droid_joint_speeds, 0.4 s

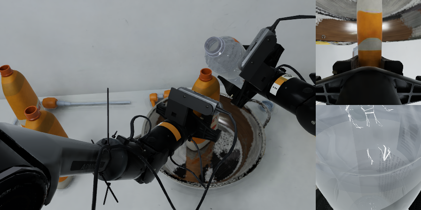R joints 14 112 -61 -17 -36 -32, 517 -122 182, 88 42 -21, 45 -59 67, 73. L joints -37 120 -64 1 -40 -1, 449 -48 122, 77 -59 -26, 61 79 1, 39. Camera 40 32 548, 70 4 -71, -1 -100 -7

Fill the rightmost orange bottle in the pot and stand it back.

[-0.06, -0.06, -0.10, -0.08, 0.04, -0.61, 0.68, 0.00, 0.00, 0.00, 0.00, 0.00, 0.00, 1.00]
